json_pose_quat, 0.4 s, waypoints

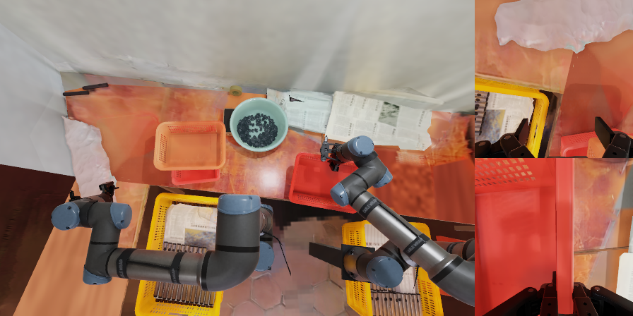R 463 -56 142, 10 -2 -99, 99 -6 10, 12. L 159 854 259, 25 6 -97, 94 24 26, 88. Camera 120 356 1231, 27 3 -96, 12 -99 0
{"right": {"position": [0.463, -0.056, 0.142], "rotation": [0.041, 0.728, 0.684, 0.031], "gripper": 0.012}, "left": {"position": [0.159, 0.854, 0.259], "rotation": [0.081, 0.607, 0.784, 0.103], "gripper": 0.088}}

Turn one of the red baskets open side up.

{"right": {"position": [0.492, -0.060, 0.108], "rotation": [-0.036, 0.729, 0.682, -0.037], "gripper": 0.000}, "left": {"rotation": [0.081, 0.606, 0.784, 0.103]}}
